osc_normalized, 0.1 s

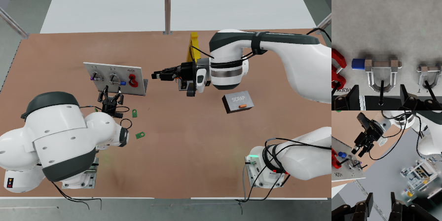R 324 67 378, 6 97 -24, -73 20 65, 34. L 396 335 151, 98 -13 18, 13 99 0, 71. Camera -53 19 935, 36 1 -93, -1 -100 -1

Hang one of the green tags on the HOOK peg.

[0.000, 0.000, 0.000, 0.000, 0.000, 0.000, 0.23, 0.000, 0.001, 0.005, 0.000, -0.004, 0.000, -0.62]
